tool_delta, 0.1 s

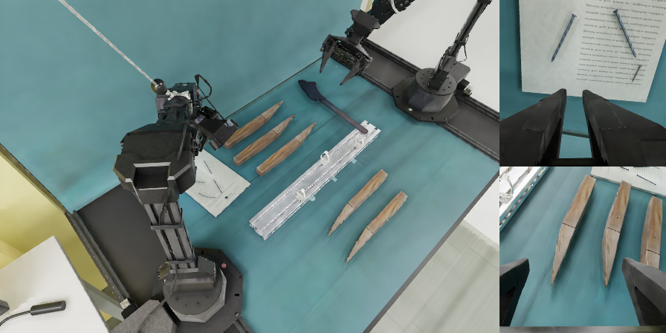R 246 642 762, -55 31 -78, -84 -21 51, 65. L -139 703 530, 0 100 -4, -56 -3 -83, 11. Camera 792, 0 83 56, 100 0 0

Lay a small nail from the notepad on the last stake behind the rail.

R500500500500500500501 L482535500501499518501
